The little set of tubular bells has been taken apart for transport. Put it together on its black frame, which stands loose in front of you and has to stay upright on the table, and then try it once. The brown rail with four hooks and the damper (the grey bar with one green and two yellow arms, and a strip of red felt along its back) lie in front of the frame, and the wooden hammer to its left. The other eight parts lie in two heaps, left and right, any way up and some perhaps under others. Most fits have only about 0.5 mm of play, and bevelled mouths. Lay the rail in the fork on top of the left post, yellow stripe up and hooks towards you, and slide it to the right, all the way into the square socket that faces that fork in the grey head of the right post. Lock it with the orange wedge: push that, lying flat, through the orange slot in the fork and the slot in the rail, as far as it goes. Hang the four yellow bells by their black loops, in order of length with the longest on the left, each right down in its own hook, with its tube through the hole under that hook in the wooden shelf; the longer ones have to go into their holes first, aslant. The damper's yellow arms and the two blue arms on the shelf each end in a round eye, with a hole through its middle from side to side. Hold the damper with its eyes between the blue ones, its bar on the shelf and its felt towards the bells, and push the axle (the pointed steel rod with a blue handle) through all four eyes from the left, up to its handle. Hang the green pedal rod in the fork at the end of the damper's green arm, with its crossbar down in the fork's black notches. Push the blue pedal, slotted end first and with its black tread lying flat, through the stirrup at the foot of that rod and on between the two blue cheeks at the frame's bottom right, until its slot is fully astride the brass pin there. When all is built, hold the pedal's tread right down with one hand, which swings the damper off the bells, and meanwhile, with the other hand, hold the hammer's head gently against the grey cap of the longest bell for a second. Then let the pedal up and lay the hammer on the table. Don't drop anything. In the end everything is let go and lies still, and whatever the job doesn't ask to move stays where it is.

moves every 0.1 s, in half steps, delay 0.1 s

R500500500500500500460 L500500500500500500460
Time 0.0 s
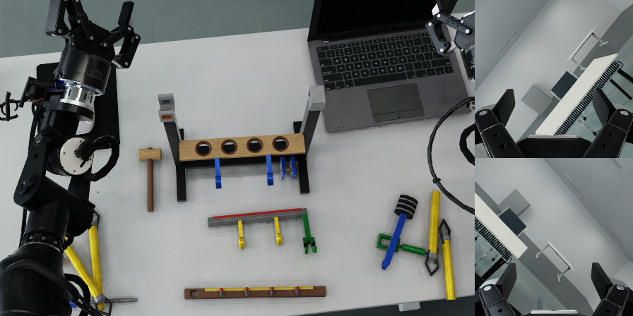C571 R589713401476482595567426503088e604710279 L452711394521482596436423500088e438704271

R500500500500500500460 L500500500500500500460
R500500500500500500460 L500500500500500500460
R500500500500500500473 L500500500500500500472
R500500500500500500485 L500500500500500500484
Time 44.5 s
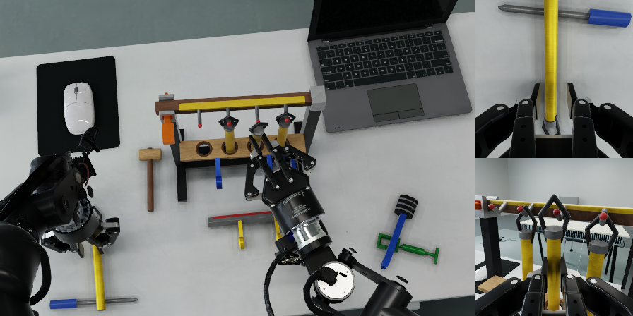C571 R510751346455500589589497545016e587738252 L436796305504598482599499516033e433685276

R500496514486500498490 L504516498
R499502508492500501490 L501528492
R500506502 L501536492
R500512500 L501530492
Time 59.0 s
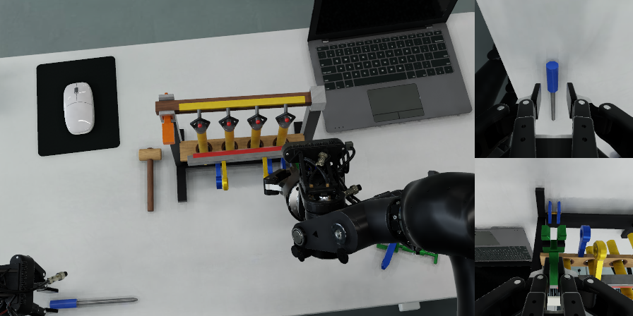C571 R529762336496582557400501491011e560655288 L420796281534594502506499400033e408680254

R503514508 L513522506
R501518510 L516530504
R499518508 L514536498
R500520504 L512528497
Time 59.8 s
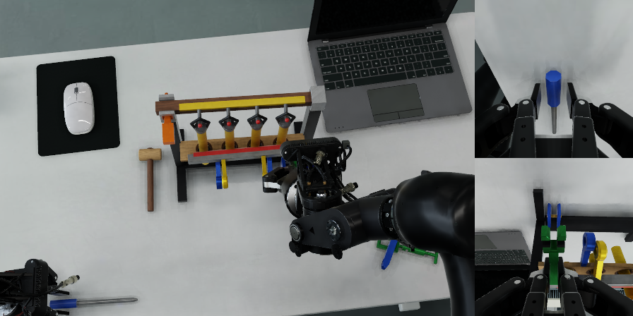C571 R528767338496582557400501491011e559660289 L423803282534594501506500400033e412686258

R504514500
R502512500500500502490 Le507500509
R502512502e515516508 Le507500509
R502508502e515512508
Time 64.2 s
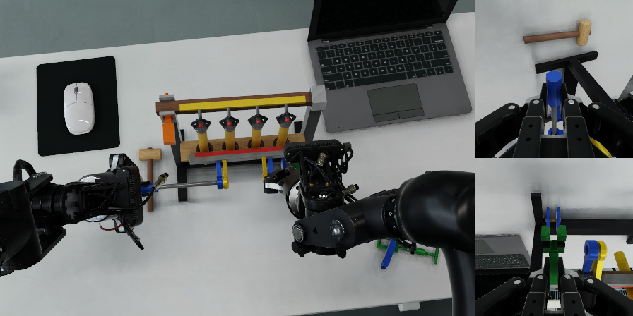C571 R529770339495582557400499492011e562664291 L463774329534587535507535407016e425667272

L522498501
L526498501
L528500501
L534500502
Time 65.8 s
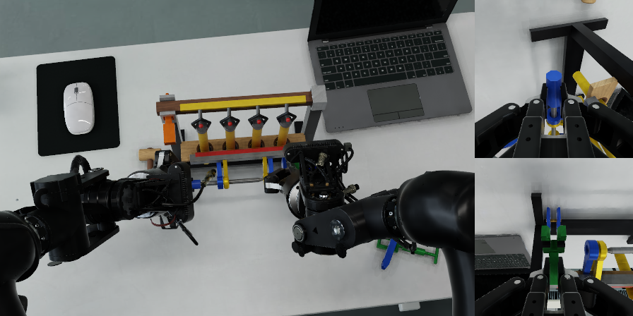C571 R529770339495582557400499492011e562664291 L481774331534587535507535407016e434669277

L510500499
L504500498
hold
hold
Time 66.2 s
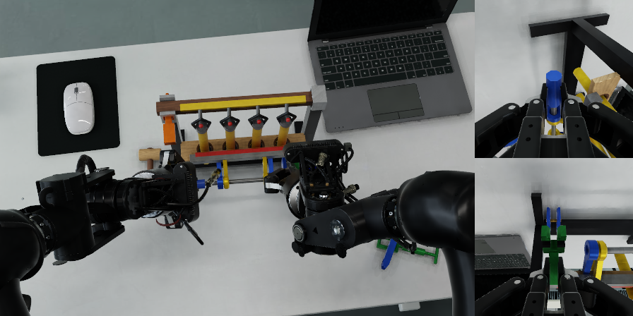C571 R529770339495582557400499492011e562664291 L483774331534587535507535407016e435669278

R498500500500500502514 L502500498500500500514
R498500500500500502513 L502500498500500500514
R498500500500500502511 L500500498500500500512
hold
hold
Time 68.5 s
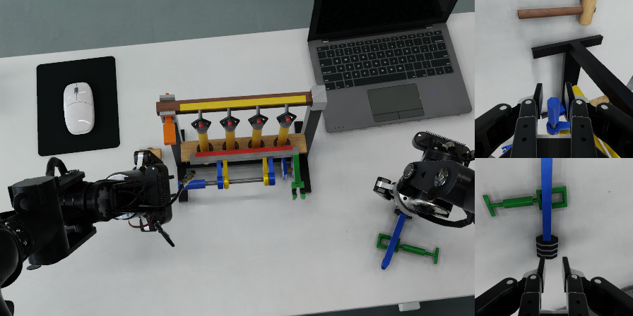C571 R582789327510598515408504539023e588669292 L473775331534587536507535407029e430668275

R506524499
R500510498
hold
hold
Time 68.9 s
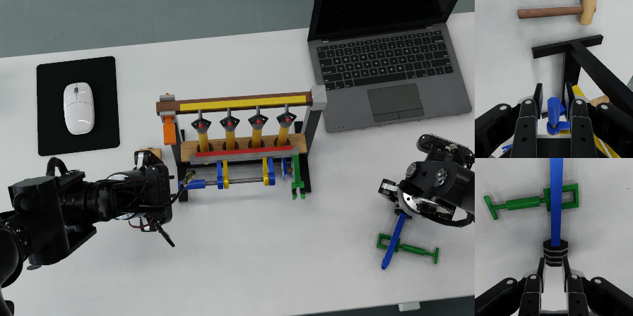C571 R584794327512598513409505541023e588674293 L473775331534587535507535407029e430668275

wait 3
R502520502500500502531 L500500500500500500477
R505538507502500502531 L502500500500500500477
R508544503500500500519 L504500500500500500486
R506542503
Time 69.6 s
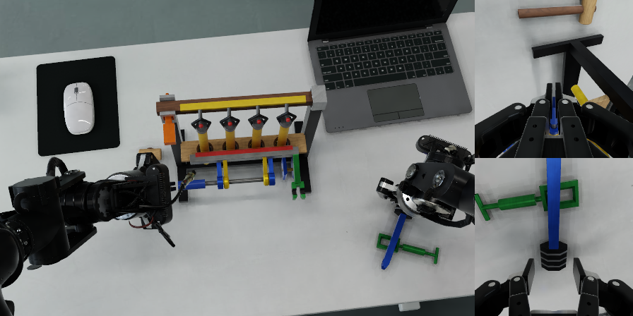C571 R584798328510598514409504541051e588678293 L473775331534587535507535407005e430668275

R502530502 L508500501
R502518498 L512500501
R502508498 L518500502
L518498500
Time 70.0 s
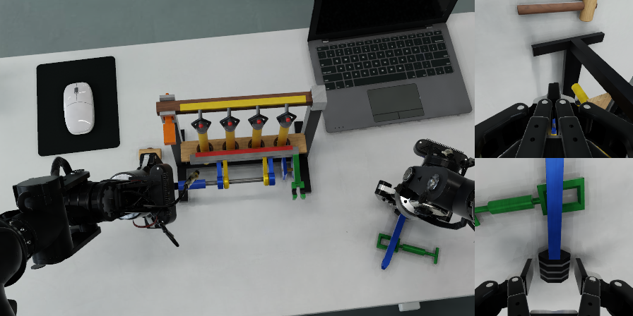C571 R585803329511599513409504541053e587683293 L474775331534587535507535407002e431669276

L520498500
L518498502
L520498502
L520498502
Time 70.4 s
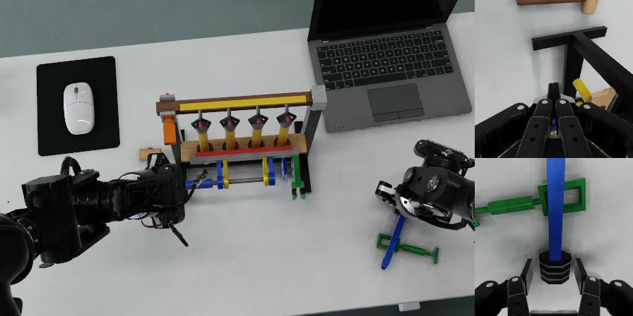C571 R585803329511599513409504541053e587684293 L478775331534587535507535407002e432669276

L512498503
L504498500
hold
hold
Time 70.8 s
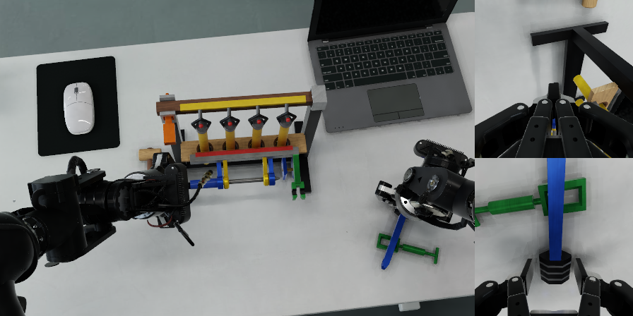C571 R585803329511599513409504541053e587684293 L479775331534587535507535407002e433669277

R500500500500500500460 L502498502500500500527
R500500500500500500460 L502498502500500500527
R500500500500500500460 L502498500500500500518
R500500500500500500464
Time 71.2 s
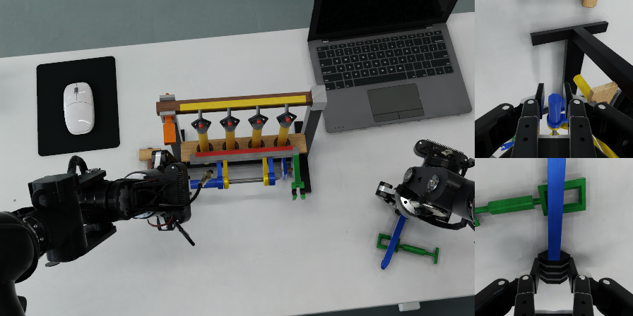C571 R585803329511599513409504541036e587684293 L480775331534587535507535407027e433669277

R500500500500500500464
R500500500500500500464
hold
R500484500 L486500500
R500468500 L472500499500498498500
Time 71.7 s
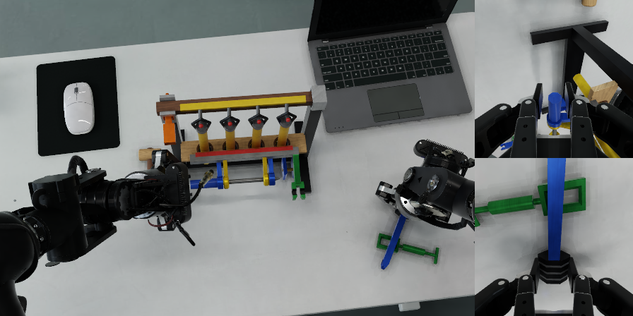C571 R585803328510599513409504541036e587683293 L480775331534587535507535407029e433669277

R503454492502512498490 L460508499503484490500
R504450480502524498490 L456516501506468485500
R500460452504546498490 L456530497509446471500
R498470431506564497490 L456540497513430459500
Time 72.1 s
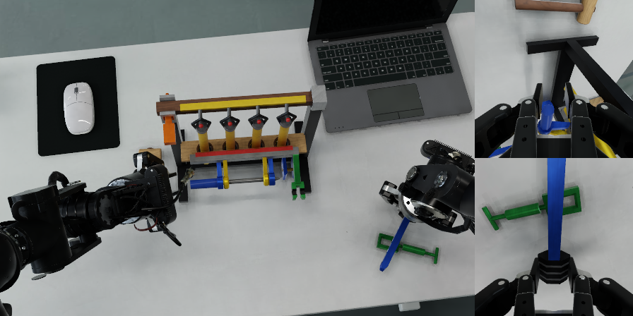C571 R585796324513598513415505553036e589676293 L474776333536582546526538411029e427672273

R498486429502560498490 L457548487508436465500
R498492445502550498490 L468546484505450472500
R500496452502548496490 L481536490505456474500
R498500449502546498490 L481534490505456474500
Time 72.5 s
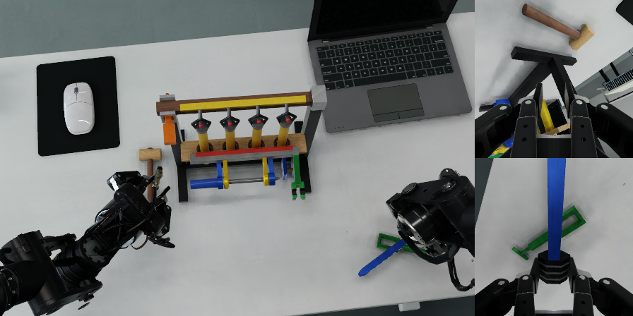C571 R585793312520598509444504583036e593673292 L467781334530568567568534435029e420686267

R499502454504544498490e502504500 L487534492507458475500
R502504452502544498490e500506500 L487536490505460476500
R501504456502540496490 L491534491505462476500
R497506457502540498490 L493532493506462479500
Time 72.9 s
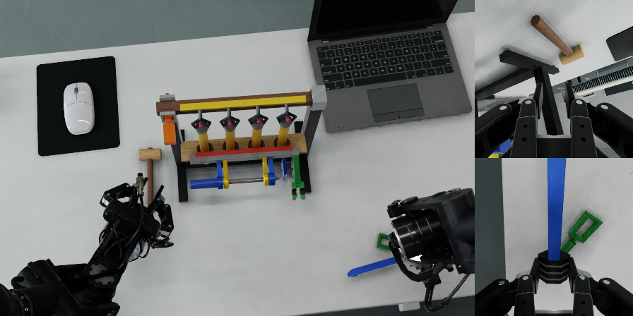C571 R585793302524597504474503596036e594674292 L463786335519559578589523461029e421697263

R501508460502536500490 L493532491504468480500
R502510464500528500490e494506501 L497532490502474482500
R502512466500524498490e483504506 L494528495504476486500e515550472
R499510474502522498490 L496526496504478486500e516550470
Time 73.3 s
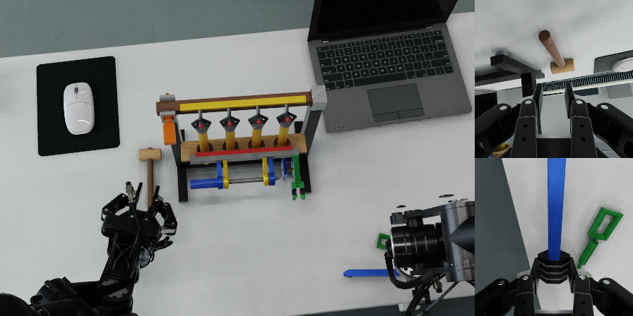C571 R585795295525597499499501600036e596677291 L461790335508554584598511483029e425707260

R499510474500518498490 L495530489501480488500
R499510476500516498490e485506504 L495524491501482490500
R500510484500510500490e477500507 L501516494501488492500
R499510494500504500490 L500514496500492496500e508524479
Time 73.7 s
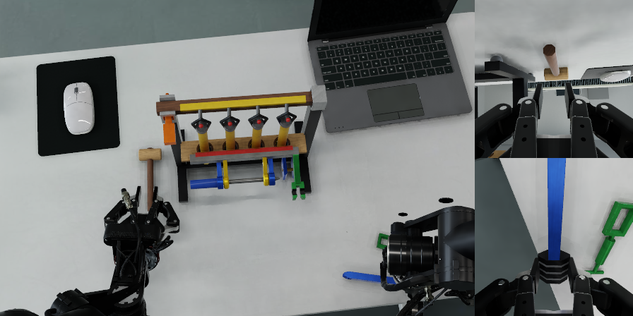C571 R584797290525597496512501599036e594679292 L460794335501551586600504497029e428714256

R500508498 L500512498500494496500e507524477
R500508496500504498490 L499516490498494496500
R498506496e469494507 L501512492
R498506498500504500490e461490510 L502508498502496498500
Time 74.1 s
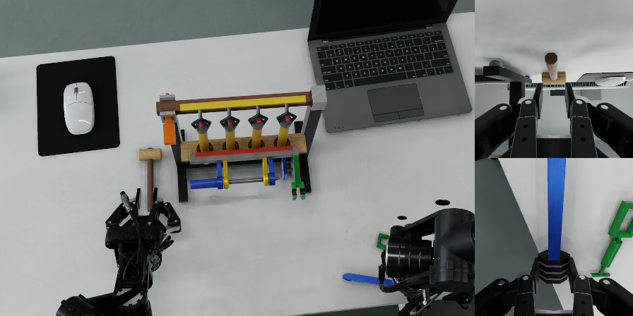C571 R585799288526597495515501599036e591680293 L460796334498551586600501501029e429718252

R500502504 L500506500e506518481
R500502502 L502506498e503518478
R500510502 L499512492
R502518500e461506506 L501508494
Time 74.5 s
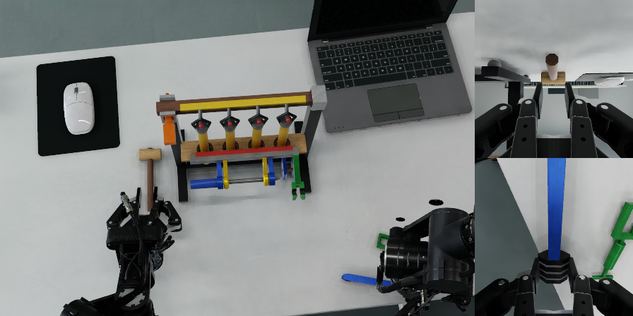C571 R584800288526597496516500599036e586679294 L460797335497550587600500503029e430720250

R502518498e455502505 L502502496
R500510504
R498504504 Le500508486
Le500508486
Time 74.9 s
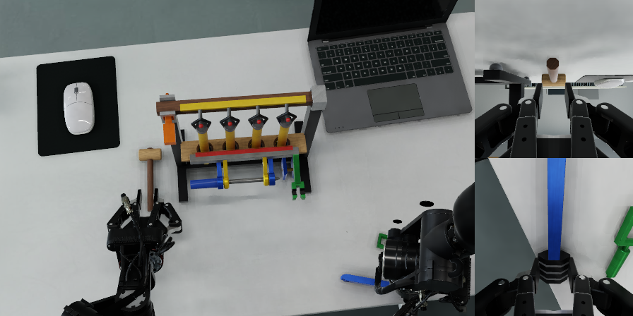C571 R584803289526597496516500599036e581680294 L460797335497550587600500503029e430720250

L499506494
hold
L500496504
L500496504
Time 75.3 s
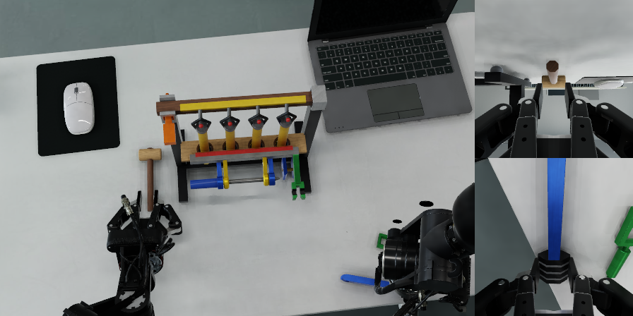C571 R584803289526597496516500599036e581681294 L460798334497550586600500503029e430721248

hold
hold
hold
R500500500500502500514
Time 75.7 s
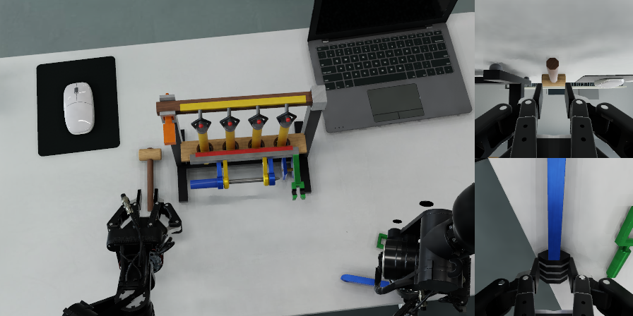C571 R584803288526596496516500599036e581681294 L460797334497550586600500503029e430721248

R500500500500502500512
R500500500500500500511
hold
hold
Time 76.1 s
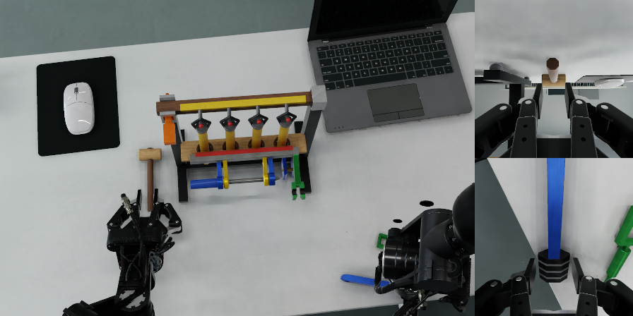C571 R584803289526596495516500599047e581680294 L460797334497550586600500503029e430721248

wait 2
R496484500
R492470501
R489464507502492500500
R489464507502484500500e468458500
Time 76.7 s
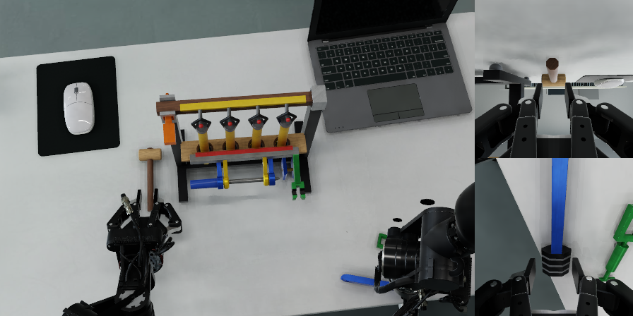C571 R584800288526596495515501599047e580677294 L460797334497550586600500503029e430721248

R493466511500458502500e456458499
R496468518498432502500
R502472520496414500500
R505476523496402500500
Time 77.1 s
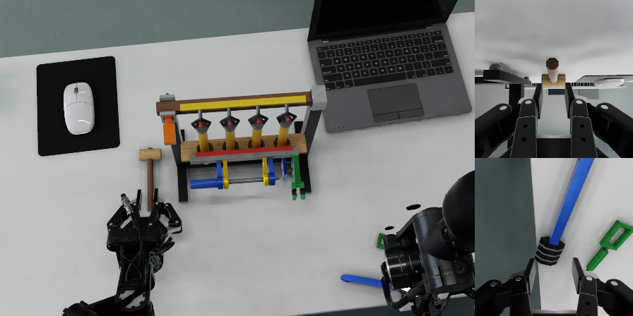C571 R583794291525597504478502598047e574670294 L460797334497550586600500503029e430721248

R507480523496396500500e483478494
R508484521496396500500e493484495
R512486521496398500500
R512488519494398499500
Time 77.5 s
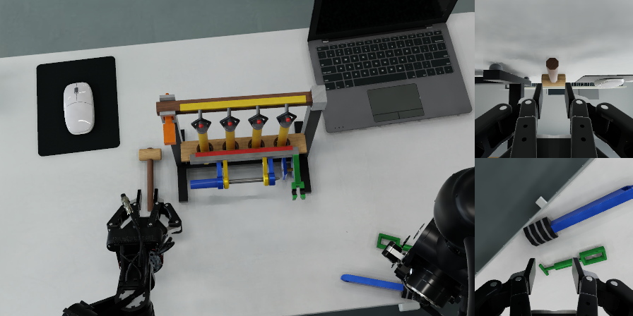C571 R584790296515597518416503554047e570666293 L460797334497550586600500503029e430721248

R512492521494398499500e494498499
R511494523496398500500e508502501
R513496526498414500500
R514498520498428500500
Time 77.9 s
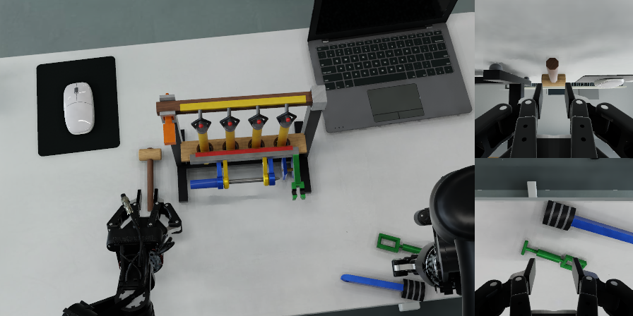C571 R585789300500598520402504482047e568666293 L460797334497550586600500503029e430721248

R508500519498434500500e512508503
R508502517498438500500e522506505
R509502523500442502500
R510504519498442500500
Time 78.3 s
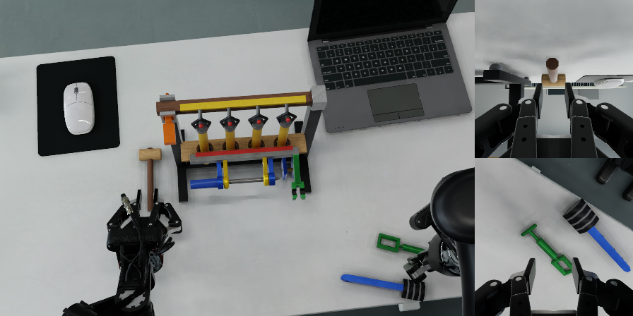C571 R586789304491598516422502438047e569668293 L460797334497550586600500503029e430721248

R508508515498448500500
R503510512498454500500e526506503
R505510509498462500500e536500504
R502508516500470502500
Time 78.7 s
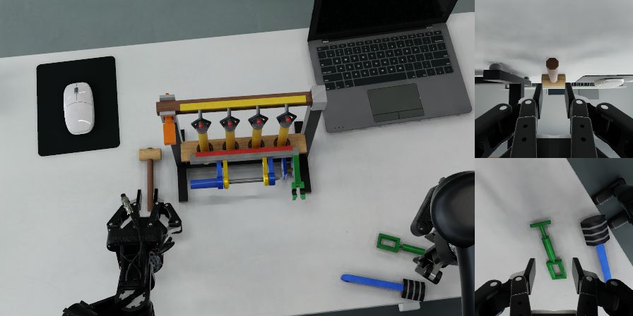C571 R587791306486599509451501413047e570672294 L460797334497550586600500503029e430721248

R503510510500474500500
R501510506500478500500e520502500
R500508502500484500500e530496501
R501504506502492500500
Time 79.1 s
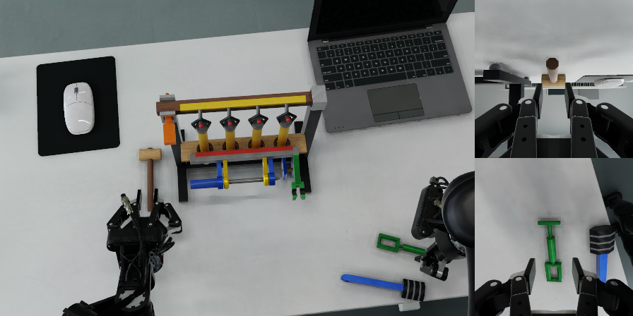C571 R587792307484599505468500405047e573673294 L460797334497550586600500503029e430721248

R502504504500494500500
R500504502500494500500
R498504500500494500500e522496499
Re526494499
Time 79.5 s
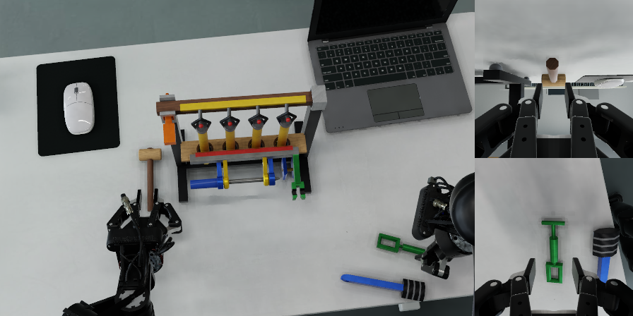C571 R587793308484599505473500404047e576673294 L460797334497550586600500503029e430721248

R499500506
R501498506
hold
hold
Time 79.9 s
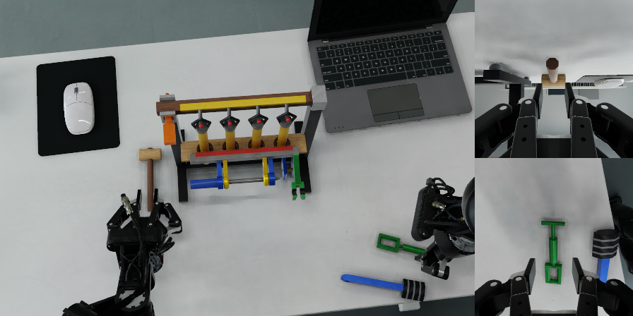C571 R587794308484599505473500404047e578672294 L460797334497550586600500503029e430721248

hold
R496520502500498500483
R492540503500500500483
R492546497498500500489
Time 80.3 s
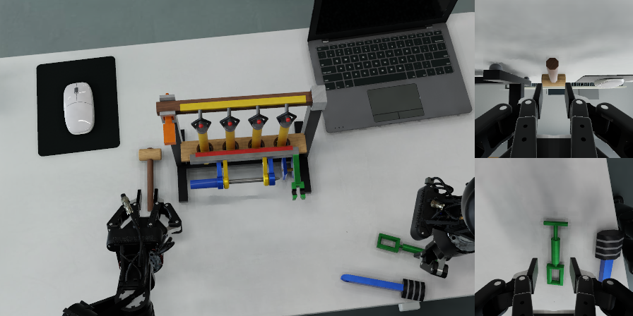C571 R587796309484599505473501404037e579674294 L460797334497550586600500503029e430721248

R492542497
R494530497e514524500
R496518496e516514498
R502508500
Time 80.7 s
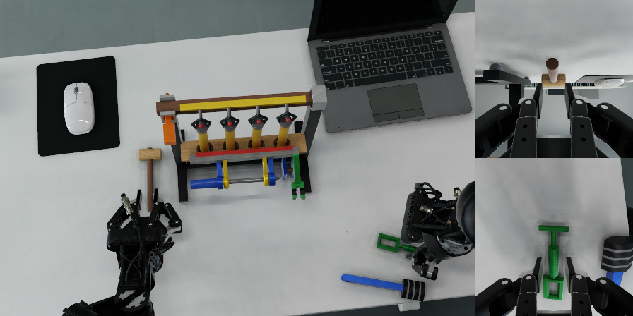C571 R585803309484599504474500403031e580680294 L460797334497550586600500503029e430721248

hold
hold
hold
hold
R500500500500500500469
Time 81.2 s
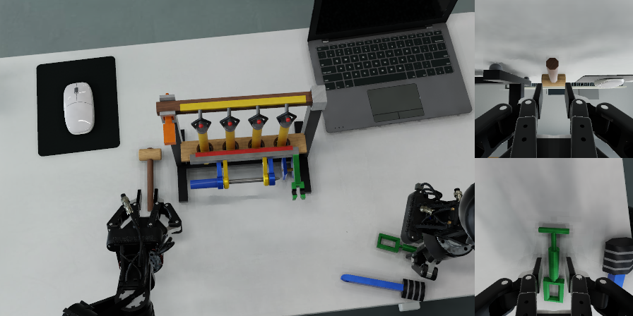C571 R586803309484599504474500404031e581681294 L460797334497550586600500503029e430721248

R500500500500500500469
R500500500500500500481
R500500500500500500488
R500500500500500500488
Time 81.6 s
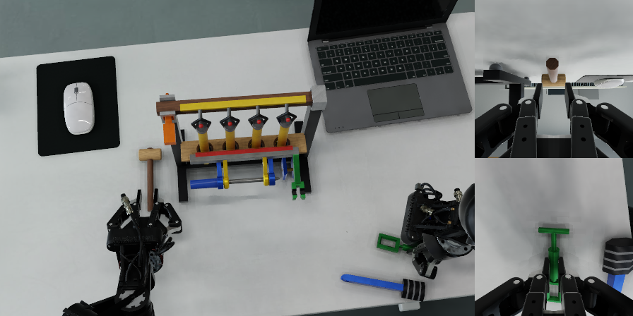C571 R586803309484599504473500404012e581680294 L460797334497550586600500503029e430721248

R500500500500500500488
R500484500
R500470500
R496460504501512506490
R492456503501522510490
R476454501500542520490
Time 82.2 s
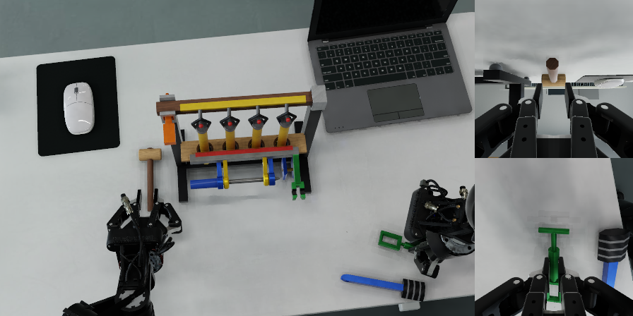C571 R585798308482598505468499405012e582676294 L460797334497550586600500503029e430721248

R462454502499558528490
R456462501493574540490
R452468500493582545490
R456476499488584549490
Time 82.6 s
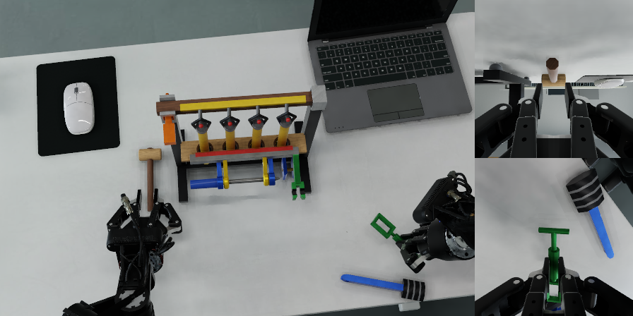C571 R577790309464592515432486428012e593670291 L460797334497550586600500503029e430721248

R456478495484582554490e599524459
R460482495479580556490e596540453
R462486496475578558490
R460490495471576561490
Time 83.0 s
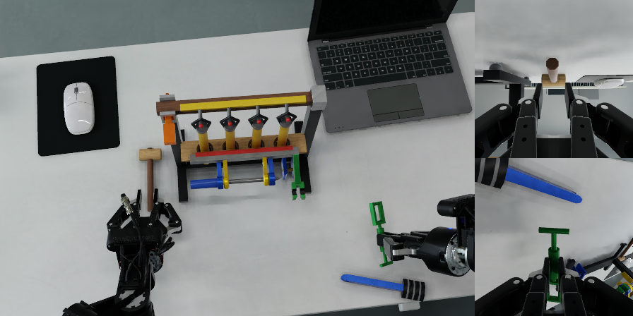C571 R566785310445577532417449479012e611675284 L460797334497550586600500503029e430721248

R459492491467572563490
R457494491464568564490e548574447
R455494493464566566490e541580444
R462498494462566568490
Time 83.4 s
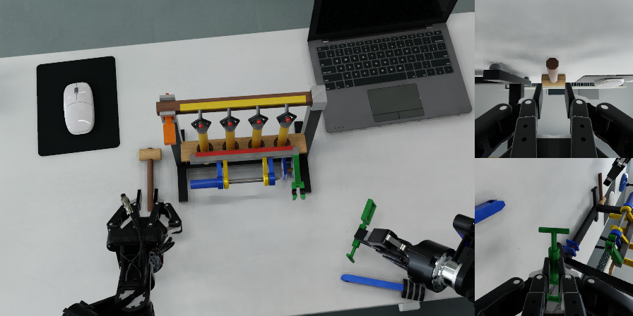C571 R556782311434557549452418531012e620688275 L460797334497550586600500503029e430721248

R461502491462562568490
R455500493462560570490
R459502493460562572490
R465508490465550560490
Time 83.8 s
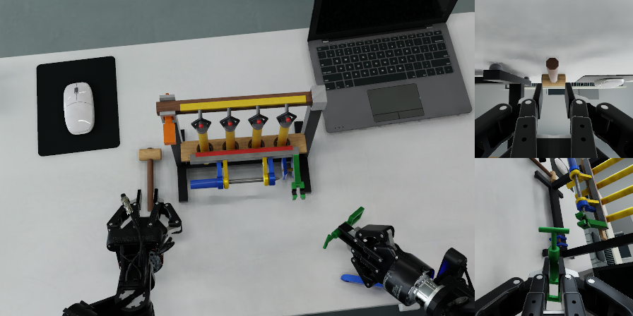C571 R548779312436538567517422560012e624705262 L460797334497550586600500503029e430721248

R469508490472540549490
R472504497477534544490
R470500499477532542490
R470500501479532540490e468554448
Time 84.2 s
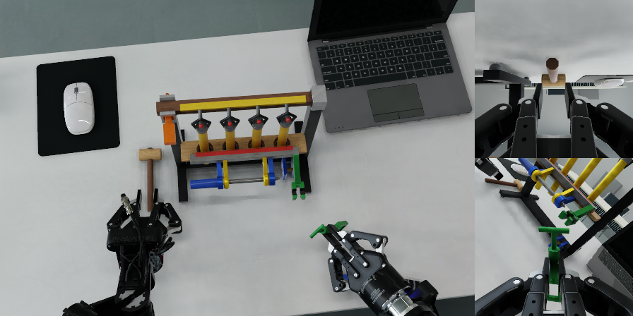C571 R542780313445531578559448562012e621719250 L460797334497550586600500503029e430721248

R466498502481532540490e462554445
R470504503480528538490
R469504505480526534490
R471500509485522528490e458536461
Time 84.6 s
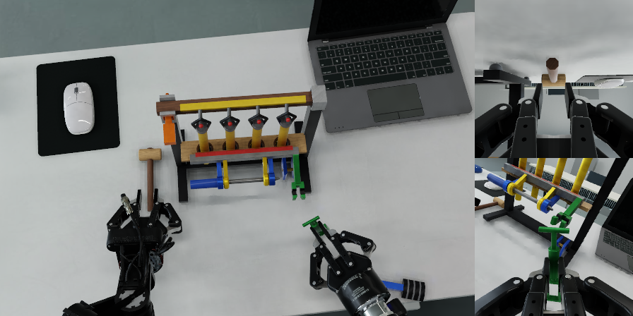C571 R537780314455529585582474552012e614728242 L460797334497550586600500503029e430721248

R473500511489518525490e459534455
R479506508487516523490
R477504507488516521490
R481500508492510515490e465520470
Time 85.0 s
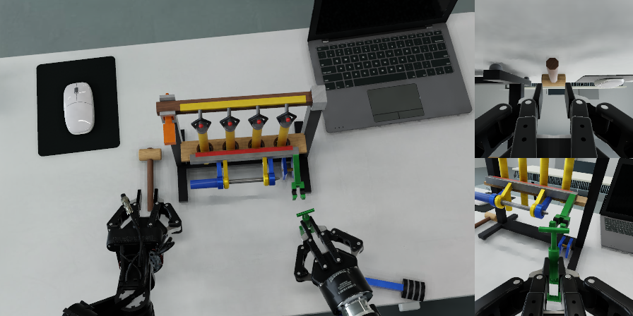C571 R532780316462529588590493542012e607734236 L460797334497550586600500503029e430721248

R487500507495506509490e470516464
R496508504495506507490
R494504503497504506490
R493502505497504506490
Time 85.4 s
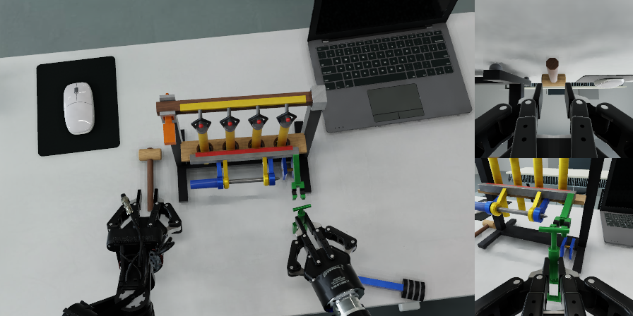C571 R530781318464530588592500538012e602736231 L460797334497550586600500503029e430721248

R493500505497504506490e477510473
R493498505e475510469
R498504500
R498504500
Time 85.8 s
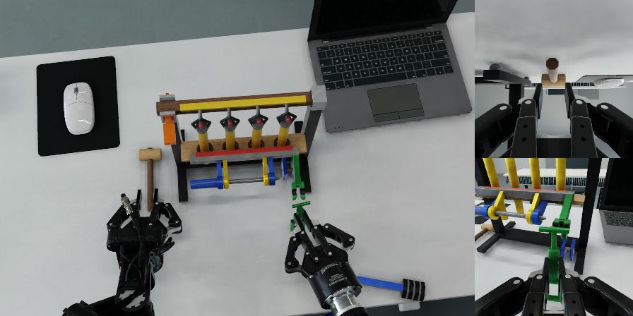C571 R530780319465530589593503536012e599738228 L460797334497550586600500503029e430721248

R498502500
hold
R496498500
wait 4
R500498502500504500490
R502496504500508500490
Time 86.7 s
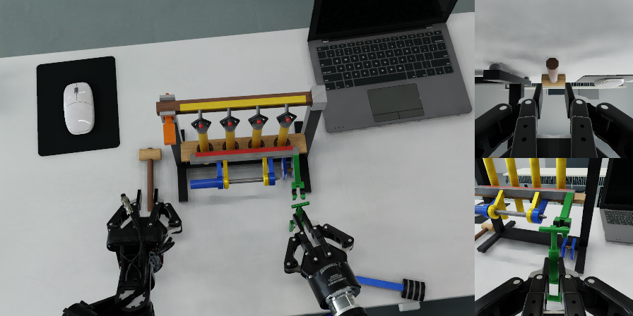C571 R530781319465530589593503536012e598738228 L460797334497550586600500503029e430721248

hold
Re489502491
R501500508e489504495
R500502516
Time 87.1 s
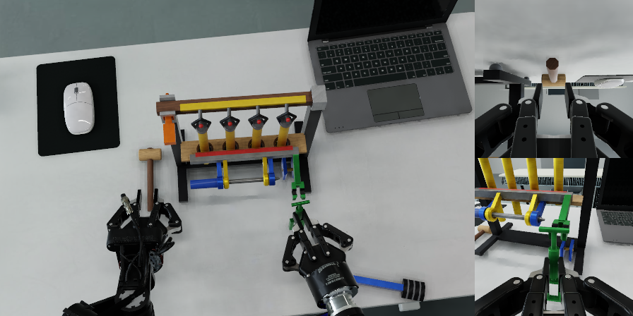C571 R529780320467530590594503533012e596739227 L460797334497550586600500503029e430721248

R500502520
R499502524
R499502522
R499500522
